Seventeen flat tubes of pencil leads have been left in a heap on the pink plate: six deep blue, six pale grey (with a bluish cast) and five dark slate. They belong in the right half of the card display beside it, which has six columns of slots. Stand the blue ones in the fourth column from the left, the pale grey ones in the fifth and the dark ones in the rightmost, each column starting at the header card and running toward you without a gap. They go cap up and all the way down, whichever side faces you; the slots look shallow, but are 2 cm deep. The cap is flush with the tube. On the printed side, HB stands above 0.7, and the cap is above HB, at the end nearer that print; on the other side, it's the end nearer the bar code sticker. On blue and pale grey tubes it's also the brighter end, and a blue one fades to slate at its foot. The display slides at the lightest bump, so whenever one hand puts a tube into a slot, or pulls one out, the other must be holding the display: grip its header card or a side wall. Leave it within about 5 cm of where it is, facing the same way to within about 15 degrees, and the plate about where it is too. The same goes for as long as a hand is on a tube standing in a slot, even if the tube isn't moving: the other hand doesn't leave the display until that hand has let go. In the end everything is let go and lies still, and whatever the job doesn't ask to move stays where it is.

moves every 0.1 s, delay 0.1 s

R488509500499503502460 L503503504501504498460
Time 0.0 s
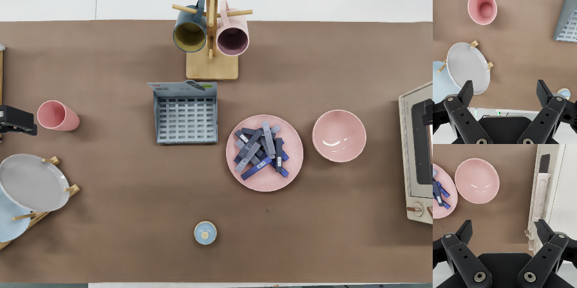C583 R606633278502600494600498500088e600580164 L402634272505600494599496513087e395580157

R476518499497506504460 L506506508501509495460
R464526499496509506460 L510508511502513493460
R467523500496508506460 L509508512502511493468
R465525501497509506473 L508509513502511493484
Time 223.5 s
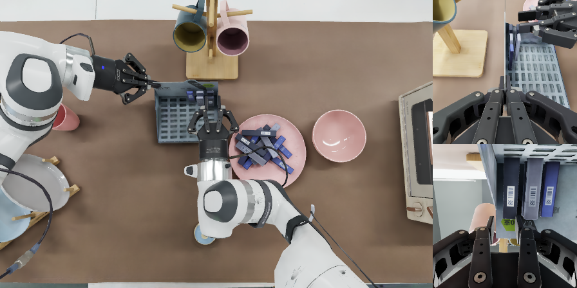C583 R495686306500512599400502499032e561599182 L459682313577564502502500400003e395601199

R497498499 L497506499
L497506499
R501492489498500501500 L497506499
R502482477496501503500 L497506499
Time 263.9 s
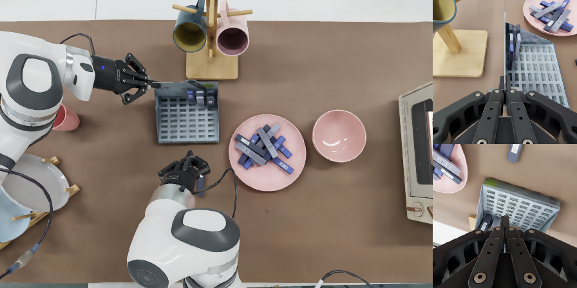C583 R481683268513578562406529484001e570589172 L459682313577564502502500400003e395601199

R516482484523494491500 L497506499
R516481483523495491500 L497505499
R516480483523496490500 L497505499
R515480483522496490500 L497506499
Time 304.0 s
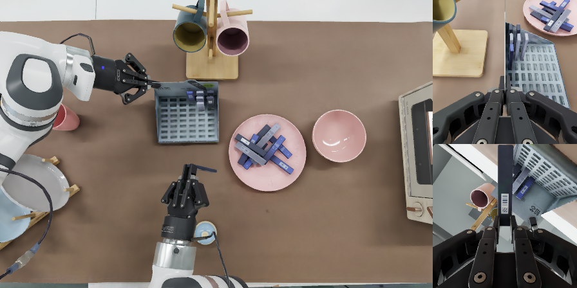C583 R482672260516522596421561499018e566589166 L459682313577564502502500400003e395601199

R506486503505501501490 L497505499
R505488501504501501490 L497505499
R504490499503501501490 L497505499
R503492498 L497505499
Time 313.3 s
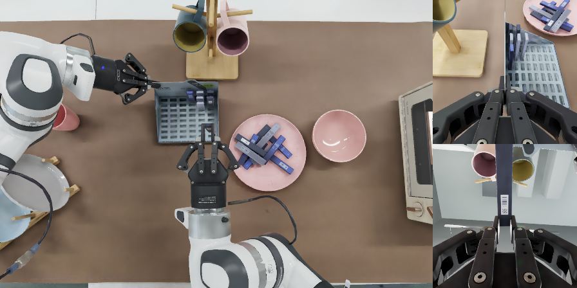C583 R494650279500496600400507500018e577583162 L459682313577564502502500400003e395601199

R502515456499503492490 L497505499
R497518466497505486490 L497505499
R493520474494506481490 L497505499
R488521482492507477490 L497505499
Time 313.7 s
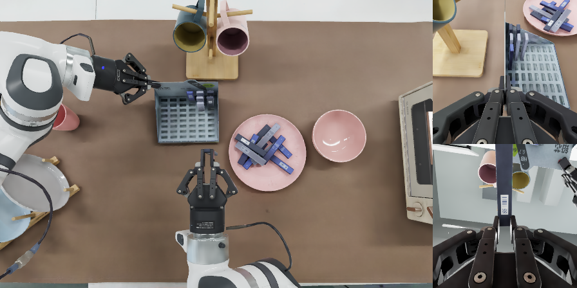C583 R493656266502500600401516502018e577582158 L459682313577564502502500400003e395601199

R484522487491507476490 L497505499
R485517494494505482490 L497505499
R483519498493505483490 L497505499
R483520500493505484490 L497505499
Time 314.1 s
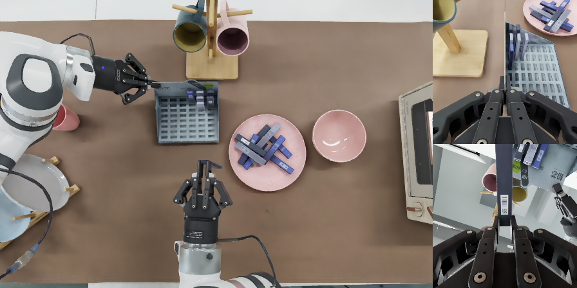C583 R491660261506508600406535503018e575583158 L459682313577564502502500400003e395601199

R483520500493505484490 L497505499
R484516500495504488490 L497505499
R485515501496504489490 L497505499
R487514501496504489490 L497505499
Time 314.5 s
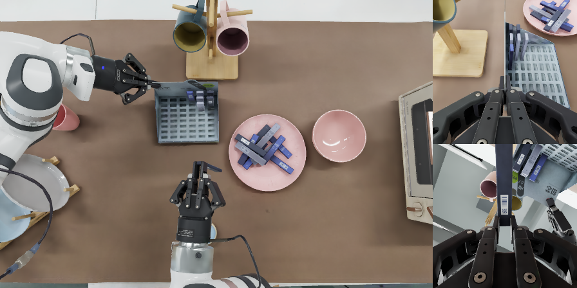C583 R489664261509513599411546502018e573584160 L459682313577564502502500400003e395601199

R487513500496504489490 L497505499
R487513499496504489490 L497505499
R487513499496504489490 L497505499
R488513499496504490490 L497505499
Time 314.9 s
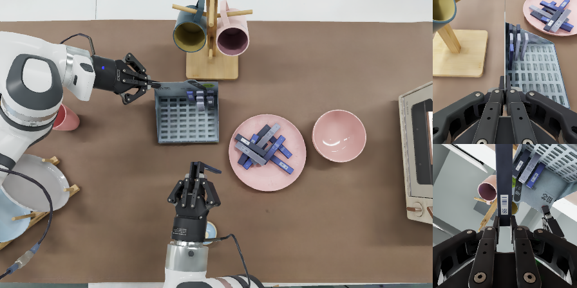C583 R487666261512516598415553501018e571585162 L459682313577564502502500400003e395601199

R490511500497504492490 L497505499
R491509501498504494490 L497505499
R493507501499503496490 L497505499
R493506500499503496490 L497505499
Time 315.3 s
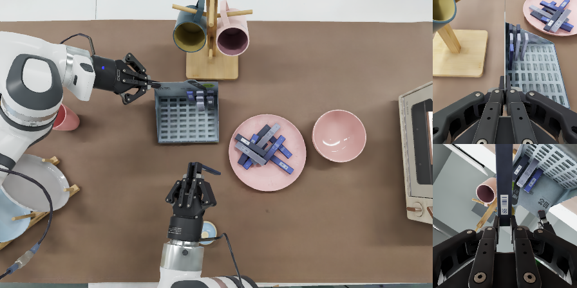C583 R486668261513518597418557501018e569586163 L459682313577564502502500400003e395601199

R494506500500503496490 L497505499
R494505500500503496490 L497505499
R494506500500502497490 L497505499
R495505500 L497505499
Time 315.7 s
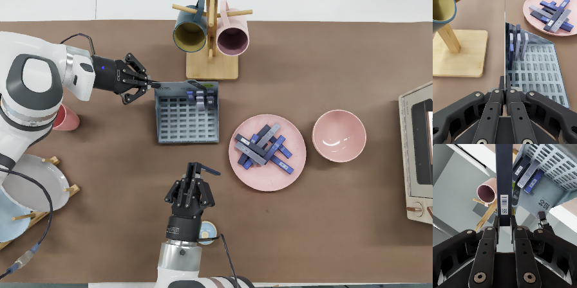C583 R485668261515518597419559502018e568587164 L459682313577564502502500400003e395601199

R498503501 L497505499
L497505499
R501498500 L497505499
R502497499 L497505499
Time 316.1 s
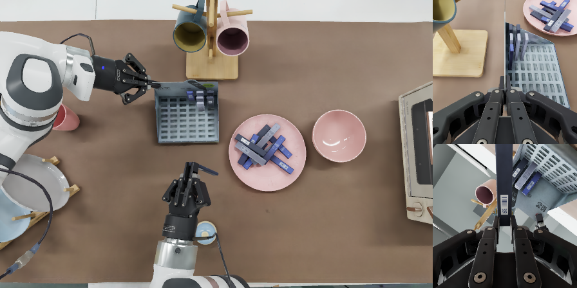C583 R484670261516518597420560503018e566588165 L459682313577564502502500400003e395601199

R502497499 L497505499
R502497499 L497505499
R502497499 L497505499
R502498499 L497505499
R502498499 L497505499
R502498499 L497505499
R502497499e503498498 L497505499
R502497499e503498498 L497505499
R502497499e503498498 L497505499
R502498499e502498498 L497505499
R502500499 L497505499
